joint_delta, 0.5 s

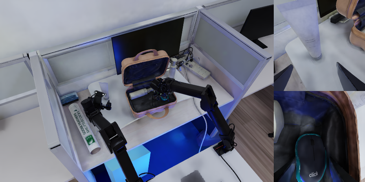R joints 29 131 116 -61 29 28, 476 -133 31, 39 -33 -86, -10 -94 32, 63. L joints 10 121 90 2 42 30, 583 282 85, 73 -56 -40, -64 -76 -10, 86. Camera -192 401 1092, 57 -28 -77, -44 -90 0

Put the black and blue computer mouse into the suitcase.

R500500498500504500501 L502545523564525426501
